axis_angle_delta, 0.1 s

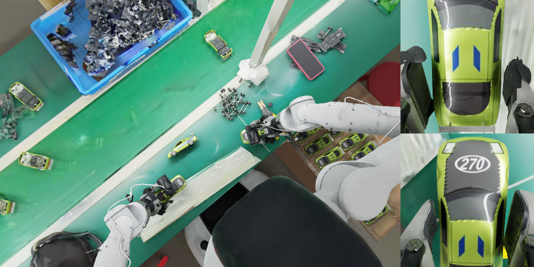R 240 -264 73, 21 45 -87, 90 -43 0, 58. L 288 152 73, -1 -50 -87, -100 2 0, 58. Camera 244 13 1168, 12 -10 -99, -64 -77 0

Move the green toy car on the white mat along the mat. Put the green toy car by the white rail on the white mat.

right position: -1.0 5.9 0.1; rotation: 0.01 -0.01 1.00 7.5; gripper: 4.2
left position: -2.5 -3.1 0.0; rotation: -0.21 0.23 -0.95 2.1; gripper: 4.2
